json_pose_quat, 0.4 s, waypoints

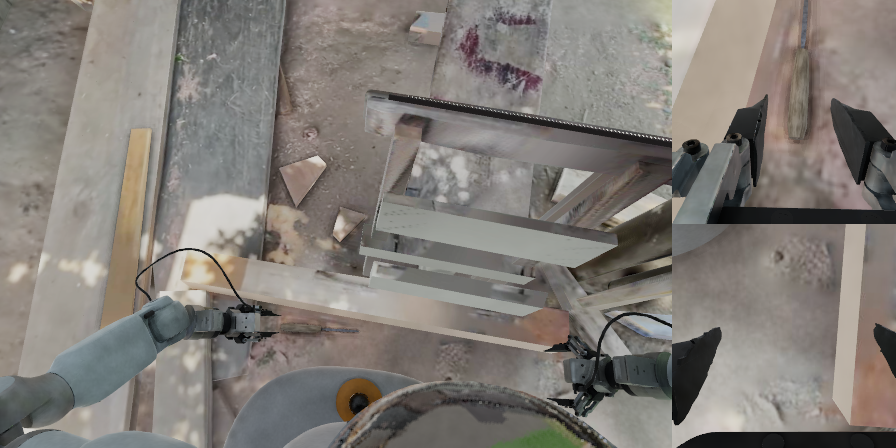R 199 -386 267, 0 41 -91, 100 -1 0, 92. L 269 218 110, 15 -68 -72, -99 -10 -11, 39. Camera 125 52 1233, 36 3 -93, 9 -100 0
{"right": {"position": [0.199, -0.386, 0.267], "rotation": [0.148, -0.694, -0.689, -0.147], "gripper": 0.092}, "left": {"position": [0.269, 0.218, 0.110], "rotation": [0.211, 0.675, -0.636, 0.310], "gripper": 0.039}}

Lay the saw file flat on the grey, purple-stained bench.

{"left": {"position": [0.273, 0.185, 0.096], "rotation": [0.219, 0.651, -0.660, 0.305]}}
